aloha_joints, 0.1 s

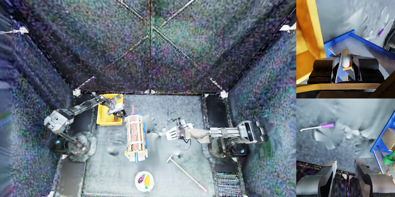R joints 2 -13 13 -19 84 73, 54 -154 240, 33 11 -94, -35 94 -1, 30. L joints 59 1 39 -57 57 5, 188 170 101, -26 -67 -70, 8 -74 67, 16. Camera -225 -6 1236, 45 2 -89, 2 -100 -1
[1.026, 0.012, 0.673, -0.993, 0.987, 0.091, 0.24, 0.034, -0.226, 0.230, -0.340, 1.462, 1.280, 0.46]

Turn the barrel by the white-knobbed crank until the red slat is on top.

[1.013, 0.030, 0.671, -1.006, 0.964, 0.111, 0.00, 0.034, -0.226, 0.230, -0.340, 1.462, 1.280, 0.47]
